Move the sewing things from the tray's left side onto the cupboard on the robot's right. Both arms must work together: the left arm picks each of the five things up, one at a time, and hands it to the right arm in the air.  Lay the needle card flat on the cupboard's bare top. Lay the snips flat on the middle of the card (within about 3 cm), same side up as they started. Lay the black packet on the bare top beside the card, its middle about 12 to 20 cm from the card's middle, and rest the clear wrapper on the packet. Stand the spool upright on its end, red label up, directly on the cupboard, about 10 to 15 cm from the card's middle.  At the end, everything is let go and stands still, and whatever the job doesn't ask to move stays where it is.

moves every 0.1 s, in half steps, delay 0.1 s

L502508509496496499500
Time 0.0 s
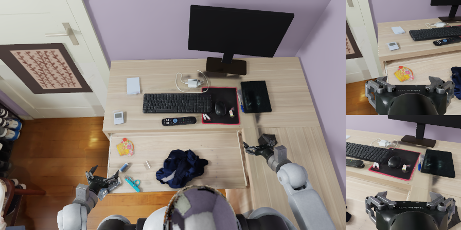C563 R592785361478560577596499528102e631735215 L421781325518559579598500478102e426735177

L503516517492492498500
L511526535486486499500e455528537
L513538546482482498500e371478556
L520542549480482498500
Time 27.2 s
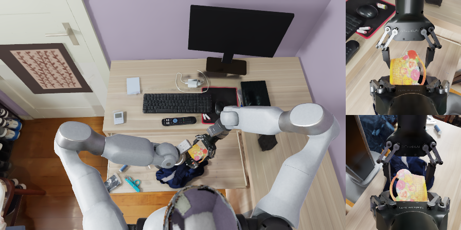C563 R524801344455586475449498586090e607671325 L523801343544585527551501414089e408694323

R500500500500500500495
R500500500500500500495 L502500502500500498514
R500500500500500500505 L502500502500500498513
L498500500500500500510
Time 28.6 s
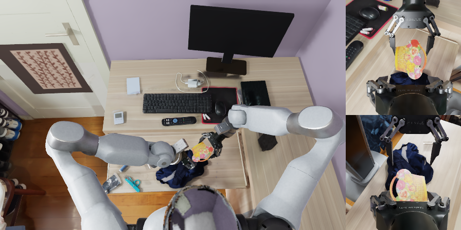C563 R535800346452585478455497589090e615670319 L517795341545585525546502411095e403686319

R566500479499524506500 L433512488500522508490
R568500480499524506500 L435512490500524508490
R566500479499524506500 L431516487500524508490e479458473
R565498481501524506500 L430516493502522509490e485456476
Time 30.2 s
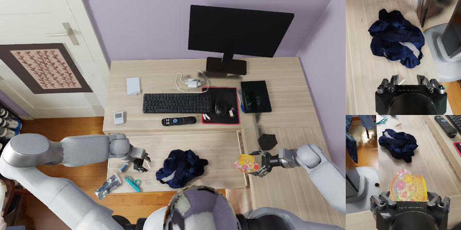C563 R589799332437576517521496598090e649707238 L463806329533594497473507404045e387667299

R570506488501528506500 L432516483500524508500
R570512486501526506500 L432516481500524508500
R571518484499526506500 L434516484500524508500e484504478
R571522484499526506500 L432516481500524508500e483506476
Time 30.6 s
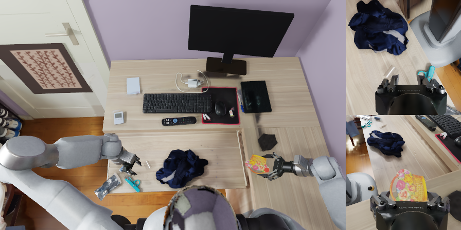C563 R602801329438573528539497592090e643717224 L449810325527596492455505411045e385666296

R563520485501522504500 L438514485501522506500
R554518487499518504500 L446512486501518506500
R541514490500514502500 L457510491501514504500
R530516494500510502500 L468510489501514504500
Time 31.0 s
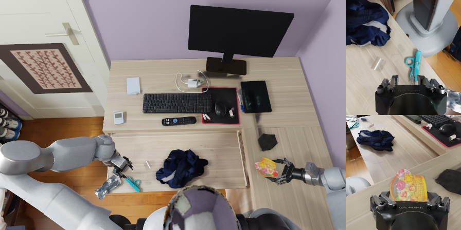C563 R612805326440571536550499586090e640720218 L439812322522597489443504418045e383666293

R520518494500506500500 L473512492501512504500
R515516497 L479512493499510504500
R511514496500502500500 L483510494499508504500
R511512498 L485508495500506502500e495508497
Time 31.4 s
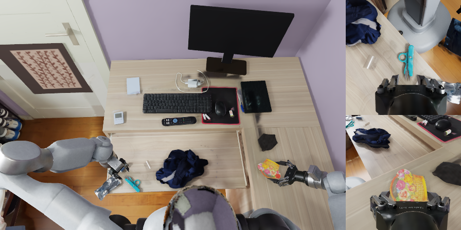C563 R615808325441571538553499585090e639720217 L434814321518598488437502423045e383666293

R508508500500502500500 L489506496e493508494
R506508501 L493510496500504502500
R504508501 L497512497500506502500
R504510499 L497512497500506502500
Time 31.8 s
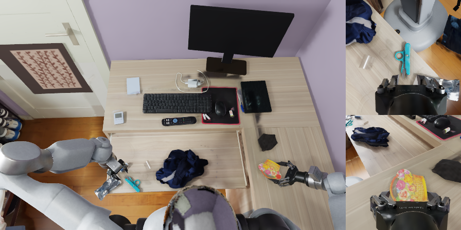C563 R616809325441571538553499585090e639721217 L433815320517598488434502425045e383667293

R504510499 L496512499500506502500
R504508499 L498508500
R504504501
hold
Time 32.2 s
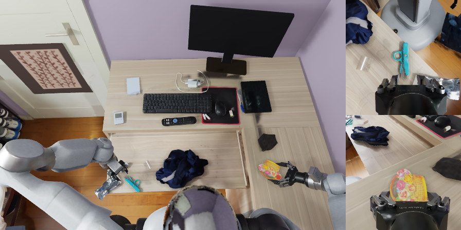C563 R616810325441571538554499584090e639721218 L433817319516598487432501426045e384668295

hold
hold
R502500500500500500514 L504506499
R502500500500500500513 L507510497
R500500500500500500510 L509518496500496500500
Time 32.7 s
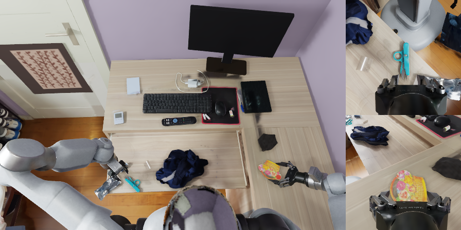C563 R617810325441571538554499584099e639721218 L434818319516598487432501427045e385669296

L513524497
R500494498 L514528493500496500500
R500488498 L513530495
R502468498 L509532494
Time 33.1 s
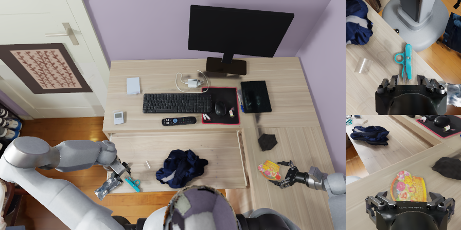C563 R617809325441571538554499584102e639721217 L436824318516598487434501425045e386672300

R503454497 L507532495
R502456498 L503524497
R500468498 L500516498e498516502
R500482498 L500508500500498502492e495510497
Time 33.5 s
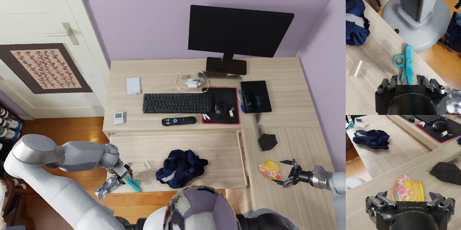C563 R618802325441571538553499584102e639719215 L438829318516598488434502425045e387676302

R498492500 L498502498500498502492
L500500500500498500484
L500500498500498500484
L500500498500500500484
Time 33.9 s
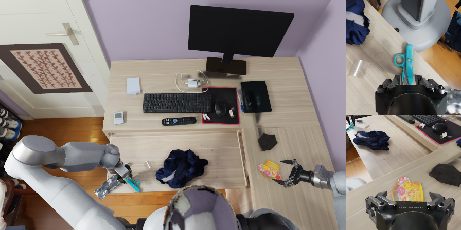C563 R618801325441571538553499585102e638719215 L437829318516598488434501425028e387677302

L500500498500500500484
L500500498500500500485
L500500498500500500487
L500500500500500500492
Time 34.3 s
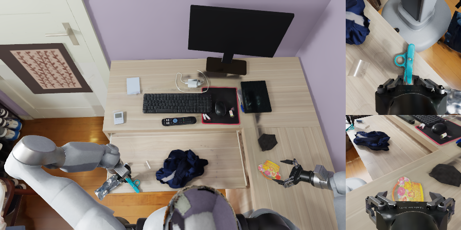C563 R618801325441571538554499584102e638719215 L438829317516598488434501425021e387677302

L500500500500500500492
R491498502500496498492 L500488500500500500492
R482496506500492498492 L500476500
R465490513501486496484 L507458504500496498490
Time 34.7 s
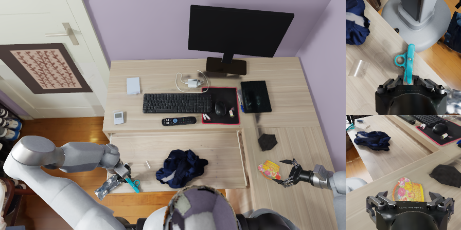C563 R616800325441571537552498586096e639718216 L437827318516598488434501424021e386675301

R449486518499482494484 L515448505500494498490
R442484520500480492484e523474536 L536456512499486496490
R442484520502478492484 L554468518499480494490
R441486516502478492484 L560476523500476492490e493512494
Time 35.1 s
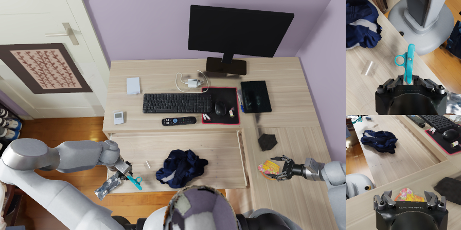C563 R606797329440574529540496592075e643715222 L444819320520597489443503418021e384673297

R441486518500480492484 L565478522500476492490e493518496
R441484520500480492484 L565480520500476492490
R442482520501478494484 L567478520500476492490
R443484518501478494486 L565478522500474492490
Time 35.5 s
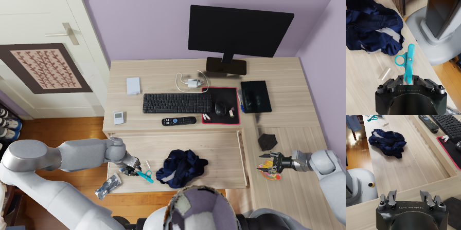C563 R594794333440577521526494596053e647708233 L457814325527596494460505408021e384675298

R443486518500478492492 L565478522498476491490
R443484518500478492500 L565480520498476491490
R445484517500478492500 L566480524500474492490e497526503
R445488517500480492500 L567480520500476492490e497530505
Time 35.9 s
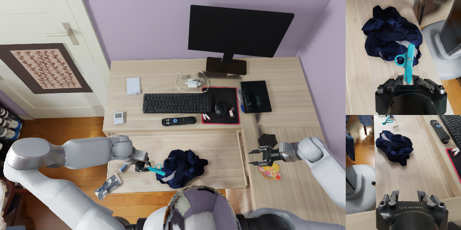C563 R584791336441580513513493599045e651699246 L468810329533594498477506403021e385677300

R445490517500478492500 L568480519500476490490
R446492515500478492500 L568484517500476492490
R448494515500478490500 L571488513500474492490
R445492517500478490500 L573488514500476492490
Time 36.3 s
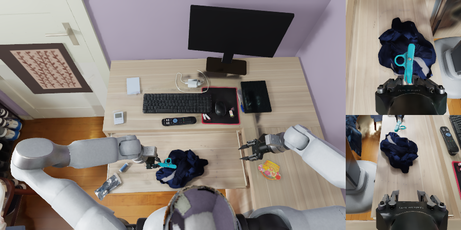C563 R571788341445583504497493600045e649681269 L484806334539592506499507400021e386684303

R445490519500478492500 L571490511498476491490
R445492519500478492500 L571490513500476492490
R448492524502480492500 L569490513500476492490e533512536
R446490525502480492500 L571488513498476491490e539506539
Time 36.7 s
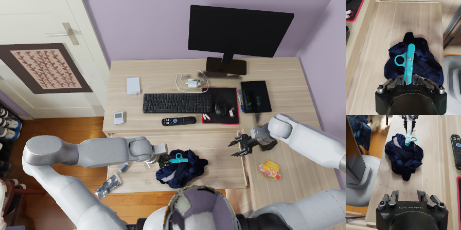C563 R560786344449586496482494598045e641672287 L498805337542590513519505402021e391689308

R447490526502480492500 L570488515500476492490
R447492526502480492500 L568490515500476492490
R454492523501482494500 L561492509500480492490e540508535
R468494518501488496500 L543492507499486494490e538488531
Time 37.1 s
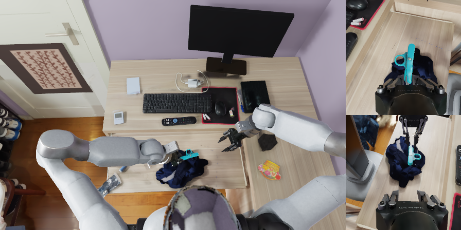C563 R550784348454588490469494595045e634667299 L510803340544587520535504406021e397692314

R477500513501492496500 L531494509500490498490
R481504510501492496500 L530494511500488498490
R482504508501492496500 L533494509501490496490
R486502509501492496500 L525496507501492496490e528486520
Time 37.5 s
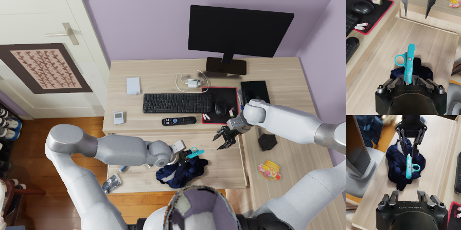C563 R544785350457590487462495592045e628666306 L518801342544586524544503410021e404691320

R488502508500494498500 L519498506498492498490e530476521
R492502507 L511498506
R495504503500498498500 L509498506500496498490
R495504503500496498500 L511498506
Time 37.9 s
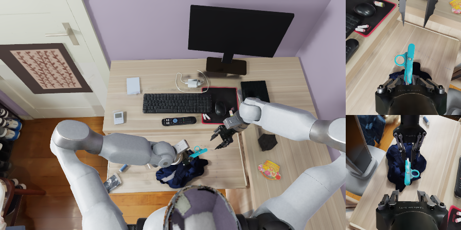C563 R542785350459590486460496591045e625666309 L520801342545586525547501412021e408690322

R495506505 L513498505500496498490e520488512
R497508505500496498500 L513498505500494498490e522484513
R497508503 L511498506
R497504503 L507498504
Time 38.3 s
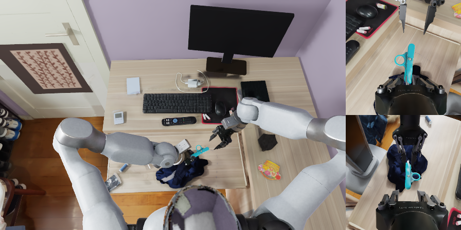C563 R541786350460590485457496590045e623666311 L523801343545585527550501413021e410688324

R499502504 L503498505
R501500506 L501498504
R501500506 L501498504
R501500504
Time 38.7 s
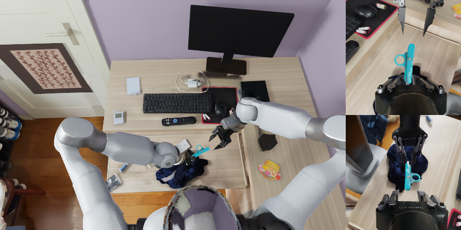C563 R541787350460590485457496590045e623666311 L523801343545585527550501413021e411688324

hold
hold
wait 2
R496510499
R492518498
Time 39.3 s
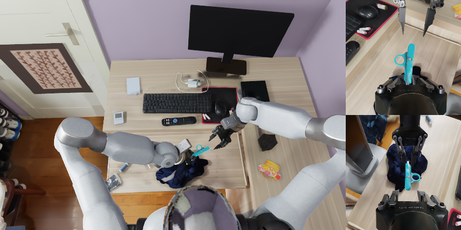C563 R541787351460590485457496590045e623666311 L523800344545585527550501413021e411688324

R487530493
R485534493
R488532491
R489526494 Le509486504
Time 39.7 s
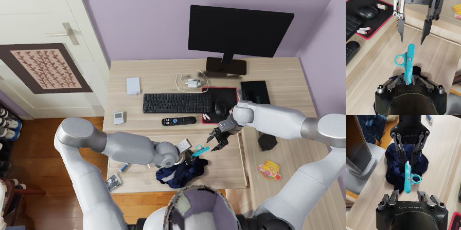C563 R538793349460590485457496590045e621669314 L523800344545585527550501413021e411688324

R493518496 Le509486504
R495514497
R496508499500500500492
R498504500500500500492
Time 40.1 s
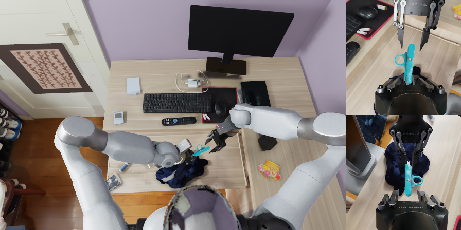C563 R537796349460590485457496590043e620670316 L523800344545585527550501413021e412687325

R500500500500500500484
R500500500500500500484
R500500500500500500484
R500500500500500500484
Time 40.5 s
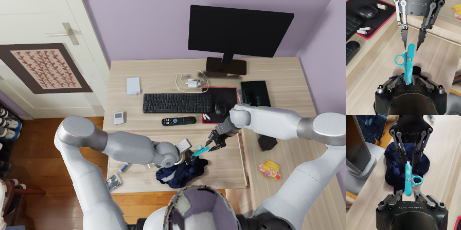C563 R537796349460590485457496590023e620670316 L523800344545585527550501413021e412687325

R500500500500500500486
R500500500500500500488
R500500500500500500493
R500500500500500500493
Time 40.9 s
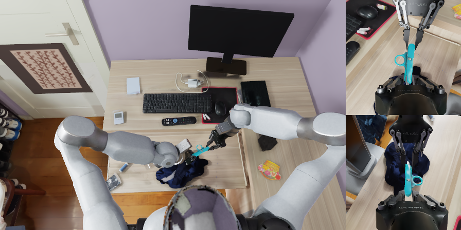C563 R537796349460590485457496590018e620670316 L523800344545585527550501413021e412686325

R500500500500500500493 L500500500500498500524
L500500500500498500524
L500500498500500500519
L501500496500502500505
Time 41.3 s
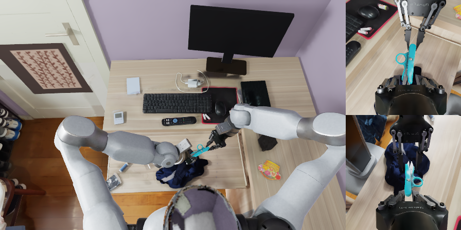C563 R537796349460590485457496590018e620671316 L523800344545585527551501414043e412686325

hold
hold
hold
R509496504 L495492497
R517494508 L489484496
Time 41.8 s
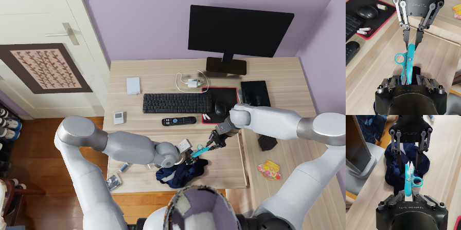C563 R537796349460590485457496590018e620670316 L523800343545585527550501413044e411686324

R535490509500502500490 L477474493500498500539
R547490508500506502490 L468470487498498502539
R556496498499512504490 L448484483497498505528
R559500484499516506490 L437498480494498507509
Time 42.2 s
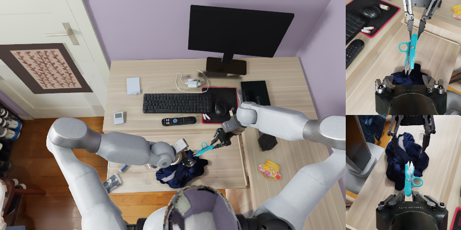C563 R545794351458590487461495592018e626671310 L516795341543586527551501414081e405682320

R550502476499516506490 L437506480494498507500
R548502476499518506490 L438506485494498507500
R550502476499518506490 L434510484494498507500e469474471
R553504474499518506490 L434510486494498507500e474472470
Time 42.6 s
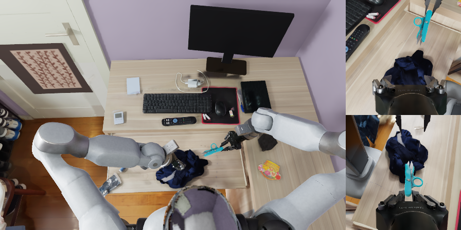C563 R556794347453588492473494596018e636673298 L502797338538590523553500415082e398679314

R549504474501516506490 L434510484494498507500
R549502474500516508490 L432510485494496507500
R548502476498518508490 L432510483494496509500
R550502476498518508490 L432510483494496509500e482472472
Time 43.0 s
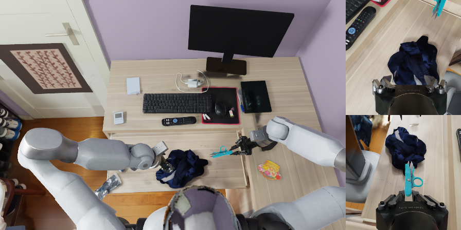C563 R567795343448586499485493599018e644678282 L488800335532593520555500416082e392675307

R549502474500518508490 L434510484494496507500e484468472
R549502474500518508490 L431510487496498507500
R546502475498518508490e521540412 L432510485494498507500
R548502477499518506490e515550409 L432510483494496507500
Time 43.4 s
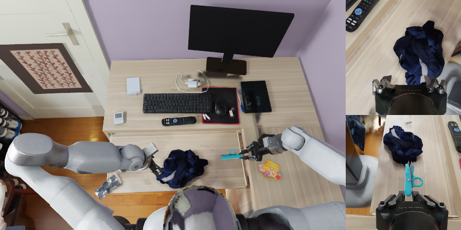C563 R577795338444583505498493600018e650686264 L474802331526595517556499417082e388670301

R551502480501518506490 L432510485494496509500e495466476
R549500482500520508490 L432510481494496509500e501460484
R549502482500520508490 L432510483496496507500
R550500484502520509490 L433512478494496507500
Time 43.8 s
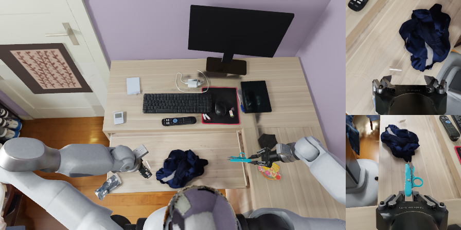C563 R588796333442581512511493599018e650699245 L460804328520597514558500419082e386665295

R550500484500520508490 L434512474494496509500e501470484
R553500483501520506490 L435510478494496507500e510462492
R553502483501518506490 L434512476494498507500
R553502481500518508490 L431512479494496509500
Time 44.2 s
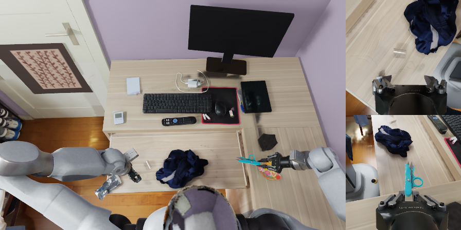C563 R597796330440578519523494597018e647710231 L448806323515598511560499420082e385661291

R553506481501518506490 L433512480494496509500e509472494
R553510481499520506490 L432512481496496509500e515468499
R552514478499518506490 L429512479496496509500
R551516480501518506490 L431512477494496507500
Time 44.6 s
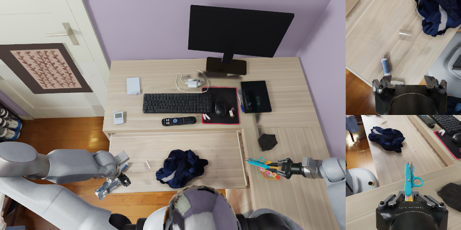C563 R609798326440575528537495593018e642715221 L433809317508599506562500421082e385656289

R552516478500518508490 L433512480494496507500
R552516478498518508490e491496476 L432512481494496509500e507486497
R549518482499518506490e494492482 L436510482494496507500e508486500
R543518483499514504490 L444508486496498507500
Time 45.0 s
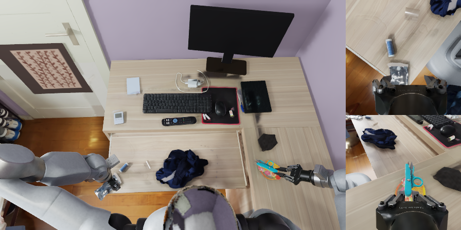C563 R619801322440572535548497588018e640716216 L420812312503600502564500423082e385654287

R532514486499510504490 L455508490499498506500
R521514490500506502490 L465508492499498504500
R512516492 L471510494497498503500
R507516495500504502490 L477510495
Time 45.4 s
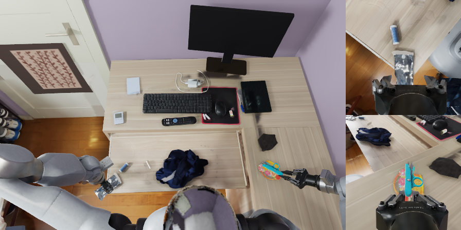C563 R624804320441571538553498585018e639716214 L412813310499600500565501424082e386654287

R507512497 L480510496497498503500
R505510497e505490503 L485508495
R504508499e507488506 L490506498
R503510495 L492508498
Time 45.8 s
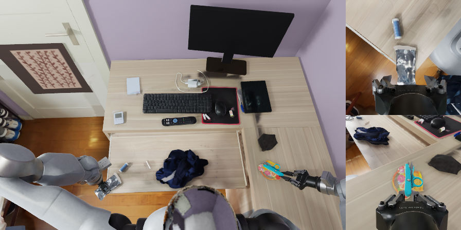C563 R626806320441571539554498584018e639716215 L409815309498600499565501424082e386655288

R501510496 L494510499500500502500
R500510498 L494512501
R500508500 L496512501500498502500
R500506500 L496508501
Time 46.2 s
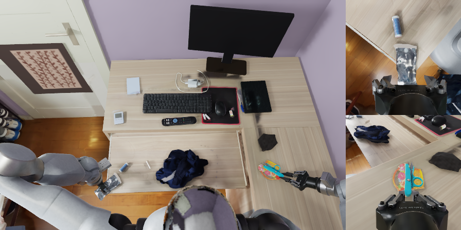C563 R626807319441571539554499584018e640716215 L409817308496600498565501424082e385656288

L498504502
hold
hold
hold
R498500500500500500528 L500506502
